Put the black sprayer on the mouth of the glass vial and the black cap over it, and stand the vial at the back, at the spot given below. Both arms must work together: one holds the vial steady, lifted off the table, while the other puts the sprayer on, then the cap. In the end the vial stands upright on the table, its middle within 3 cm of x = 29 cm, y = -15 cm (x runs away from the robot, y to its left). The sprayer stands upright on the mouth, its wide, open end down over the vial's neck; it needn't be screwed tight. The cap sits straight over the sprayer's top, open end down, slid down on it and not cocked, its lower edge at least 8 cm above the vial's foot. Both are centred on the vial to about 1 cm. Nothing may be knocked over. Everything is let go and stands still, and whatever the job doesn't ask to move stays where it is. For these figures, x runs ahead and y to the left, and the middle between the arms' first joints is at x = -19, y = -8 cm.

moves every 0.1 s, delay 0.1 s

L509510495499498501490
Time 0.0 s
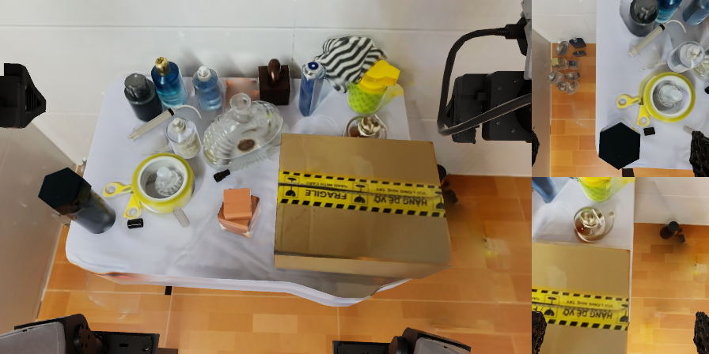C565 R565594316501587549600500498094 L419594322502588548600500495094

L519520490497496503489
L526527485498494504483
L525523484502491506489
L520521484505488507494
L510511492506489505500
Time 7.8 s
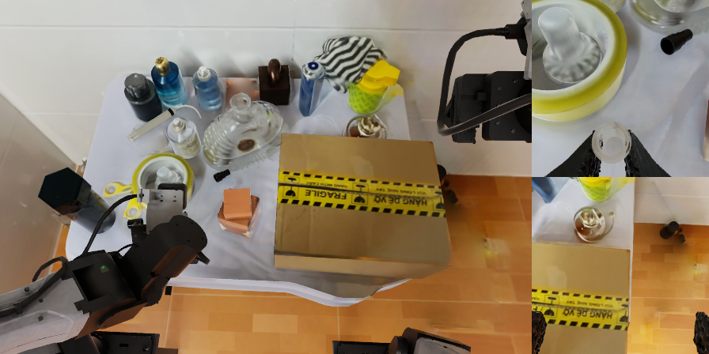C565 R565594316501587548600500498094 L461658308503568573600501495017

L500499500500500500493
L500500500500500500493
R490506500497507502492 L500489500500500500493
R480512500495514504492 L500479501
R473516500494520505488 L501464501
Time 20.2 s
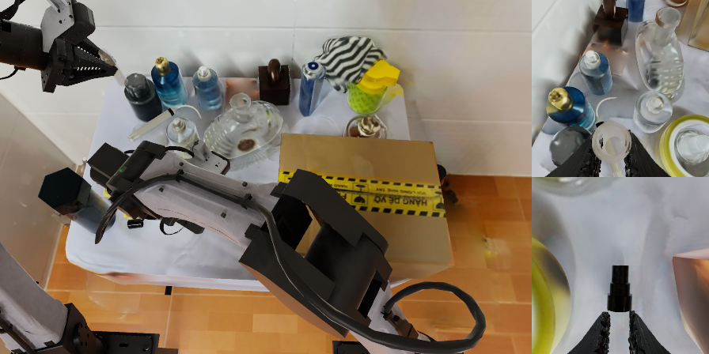C565 R469662313513594532589503454013 L439616357573564526529505405017

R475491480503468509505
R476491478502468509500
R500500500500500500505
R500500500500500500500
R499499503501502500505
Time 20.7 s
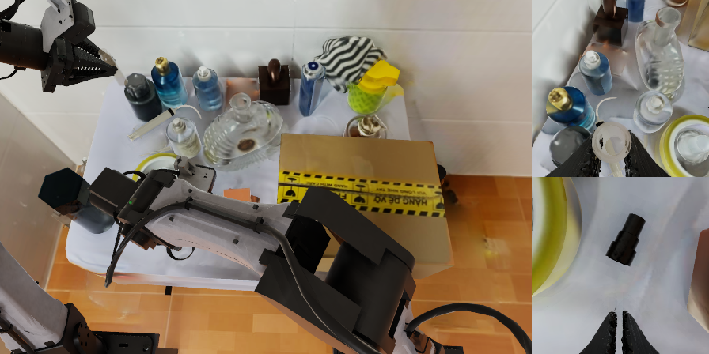C565 R466663308505594533596504474005 L439616357573564526529505405017

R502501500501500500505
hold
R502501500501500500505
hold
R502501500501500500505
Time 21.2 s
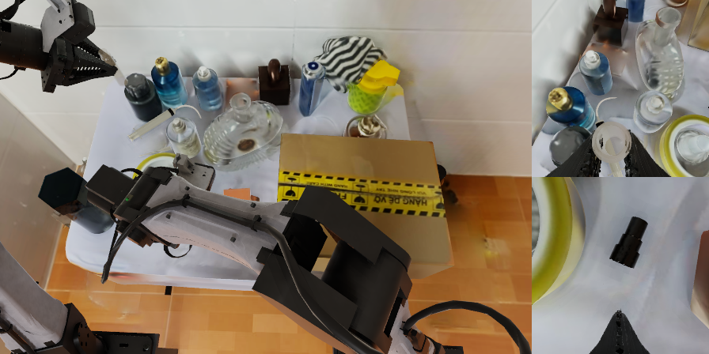C565 R466663308505594533597504474000 L439616357573564526529505405017

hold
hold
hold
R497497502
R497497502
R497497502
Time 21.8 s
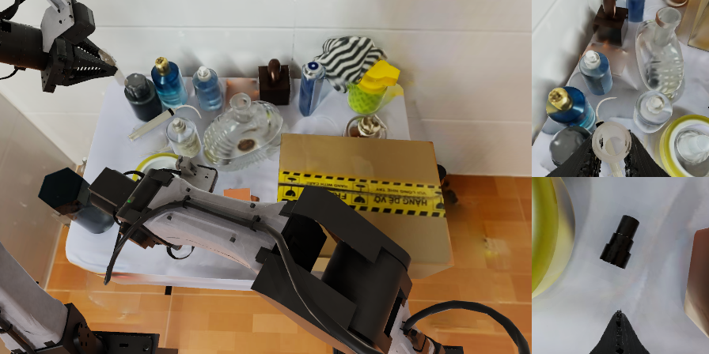C565 R467664307506594533597503474000 L439616357573564526529505405017

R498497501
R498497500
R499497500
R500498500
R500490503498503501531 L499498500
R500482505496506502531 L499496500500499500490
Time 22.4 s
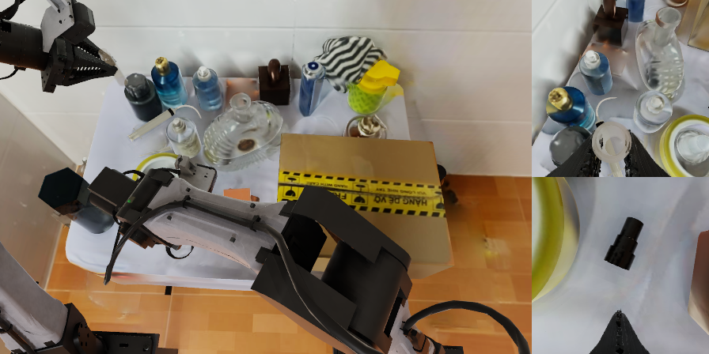C565 R466664308505594534596504474012 L439616357573564526529505405017

R500480511492513503518 L499494499
R501483517488519504500 L498493499501498500490
R505493517484523503500 L498491499
R511507512481523500500 L498490499
R512516500482517497500 L498489499
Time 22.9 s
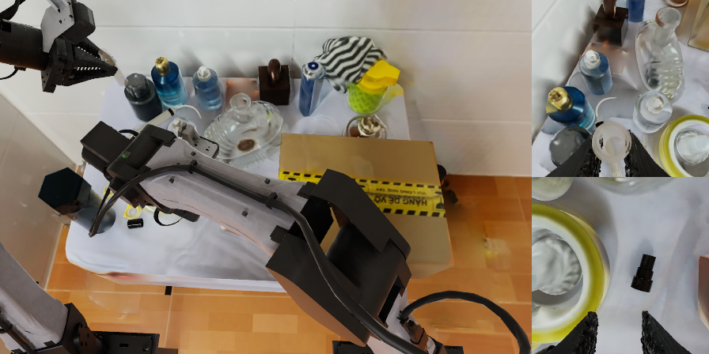C565 R466654319504596526587510452030 L439616357573564526530505405017

R511514495482515498500 L497488499502498501490
R508509495484514499500 L497487499503498501490
R506507498485514500500 L497487499503498501490
R507508499487512499500 L497486499503498501490
R509512497487511499500 L497485499503498501490
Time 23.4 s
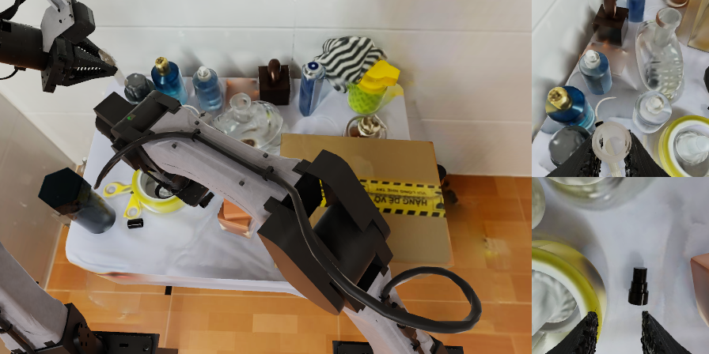C565 R467654321505599517580506440030 L439616357573564526530504405017

R508514495487510499500 L496484499504498501490
R507515496487510499500 L496483499504498501490
R506514497488510499500 L496483499504498501490
R504513496490507499500 L497483499504498501490
R504511493491505499500 L497483499504498501490
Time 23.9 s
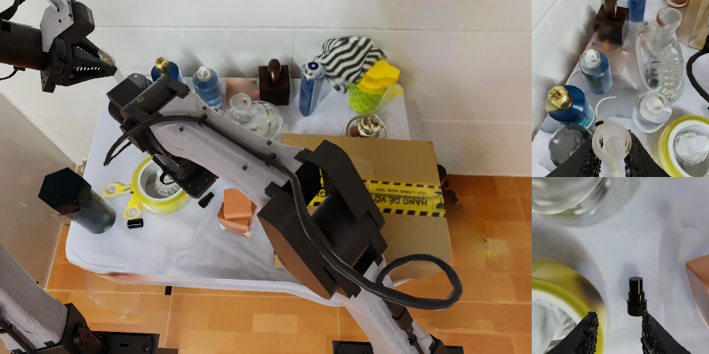C565 R469656323505599510573503432030 L439616357573564526531504405017

R502510492492503499500 L497483499504498501490
R502510492492502498500 L497483499504498501490
R502510492493502498500 L498484499504499501490
R502510493493502498500 L500487499504500501490
R502509494494502498500 L500494499
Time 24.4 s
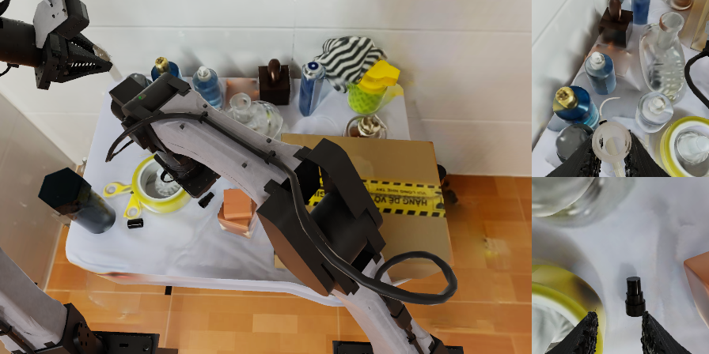C565 R469657322505600507572501431030 L438612357572563530532508406017

R502506496495501499500
R502502498 L500503500
L500503500
L500503500
L500503500
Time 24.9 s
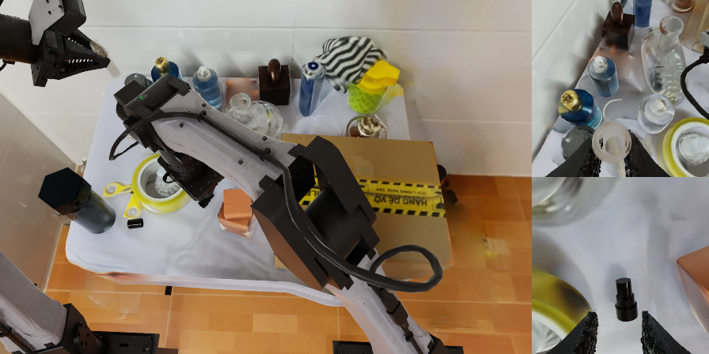C565 R470658321506600502571497430030 L438611357572563530532508406017

L500503500
L500503500
L500503500
L500503500
L500503500
L500503500
L500503500
L500503500
L500502500
L500502499
L500502500
L500502500
L500502500
R501507500 L500502500
R502513500 L500502500
R504518500501501500500 L500502500
R504518501
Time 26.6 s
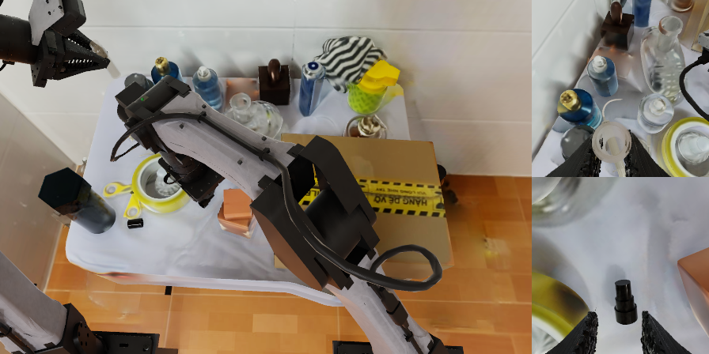C565 R471661320507600501571496430030 L438611356572563530532508406017

R502515502
R501511504
R502511504
R502510503
R503510503
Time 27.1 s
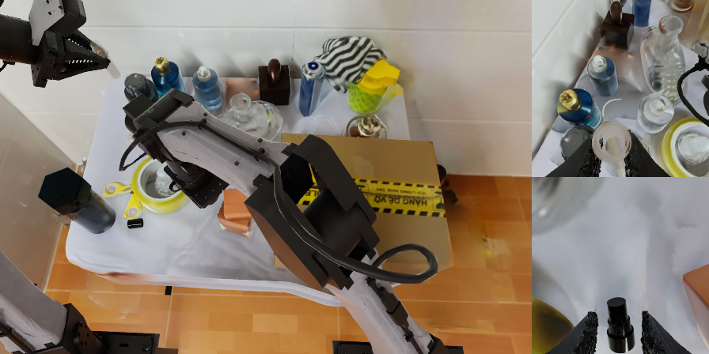C565 R471666320507600501571496430030 L438611356572563530532508406017

R503509502
R503507502
R503504502
R504503501
R504503501
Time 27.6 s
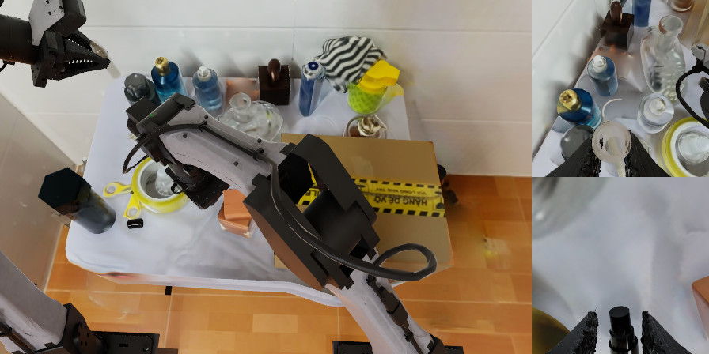C565 R471667320506600502571497430030 L438611356572563530532508406017

R503503501
R502501501
R502500501
R502501501
R502501501
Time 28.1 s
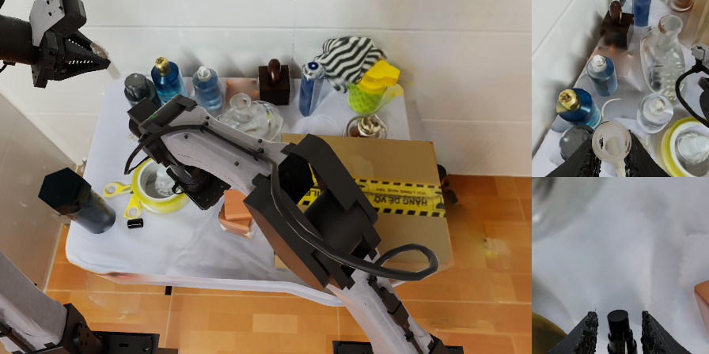C565 R471668320506600502571497430030 L438611356572563529532508406017

R502500501
R502500501
R502500501
R502500501
R502500501
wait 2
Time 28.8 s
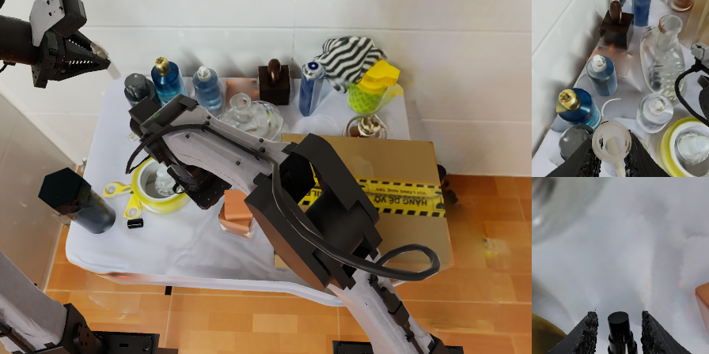C565 R472668321506600503571498429030 L438611356572563529532508406017

hold
R501500500500500499495
R501500500500500499495
R501500499500500499490
R500500498499499500490
R498500497499499500490
R498500496499499500491
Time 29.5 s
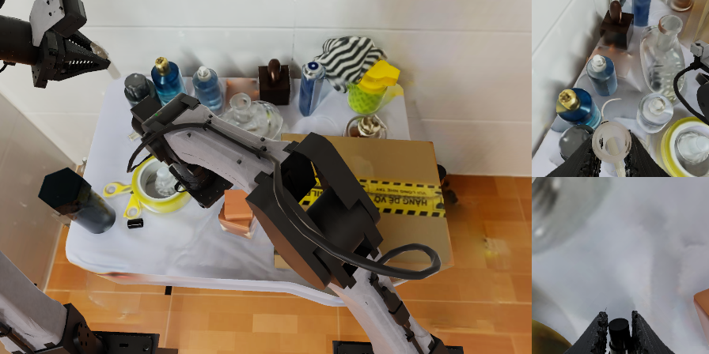C565 R472668322506600503570498429015 L438611356572563529532508406017

R498500497499499500492
R499500497499499500493
R499500497499499500493
R499500497499499500494
R499500498499500500495
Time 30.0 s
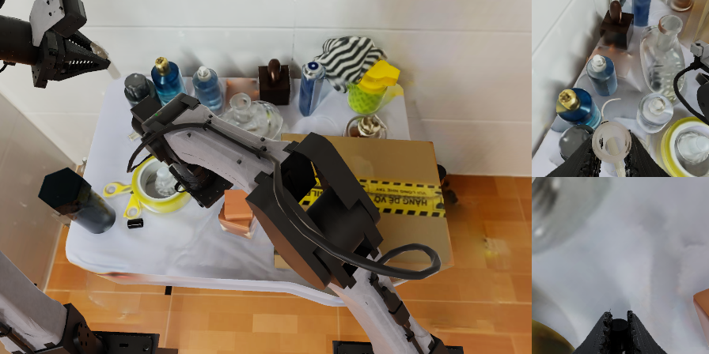C565 R473668322506600503570498429012 L438611356572563529532508406017

R500500498499500500495
R500500499499500500505
hold
hold
hold
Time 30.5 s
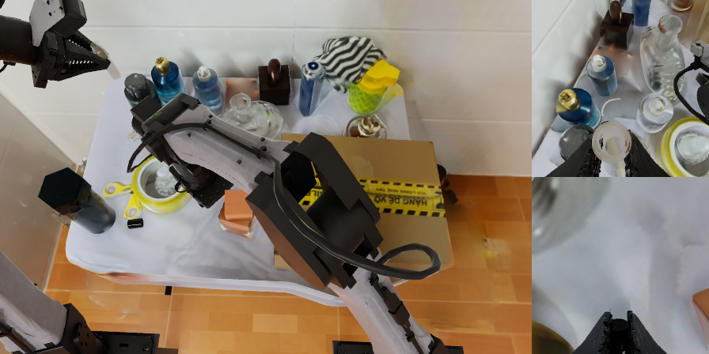C565 R473668321507600503570497429012 L438611356572563529532508406017

hold
hold
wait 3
R497494500
R496488501
R496484502
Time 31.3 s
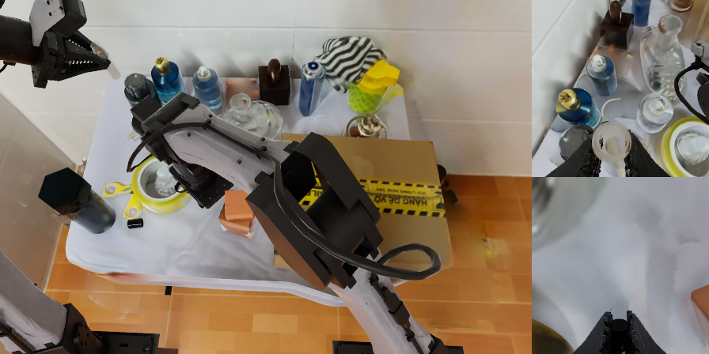C565 R472666321507600502570497429012 L438611356572563529532508406017

R495483502
R494480502501499502500
R493477503501499504500
R487469510503497510500
R482459517506496516500
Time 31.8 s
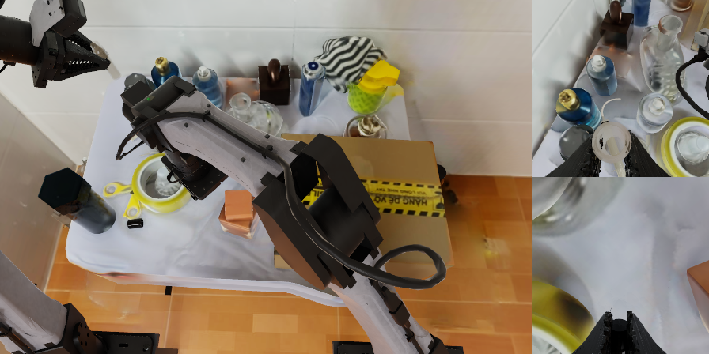C565 R470659322504600502571499430012 L438611356572563529532508406017

R478451524510494522500
R477443530513493526500
R475435537517492530500
R473434539519491531500
R472436537520489530500
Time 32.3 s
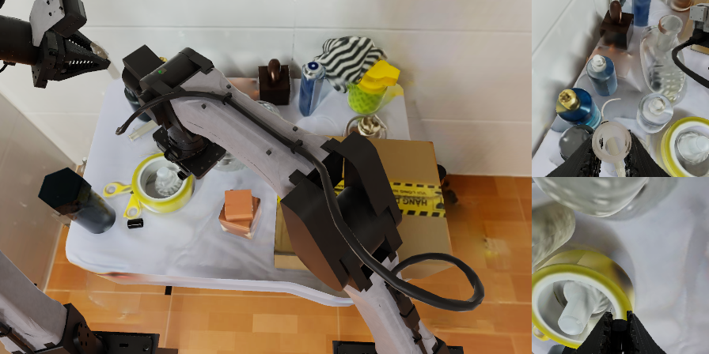C565 R465645329481598510574521436012 L438611356572563529532508406017

R473439536521489529500
R475439534522488529500
R477438534523487528500
R478436534524487528500
R478434534526486528500
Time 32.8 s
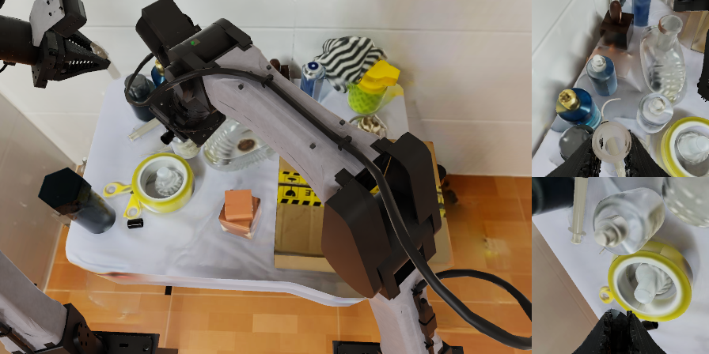C565 R460630339454586521571550451012 L438611356572563529532508406017

R479435531527486527500
R480435530528485526500
R480435529530484526500
R481435528531484526500
R483438526532483525500
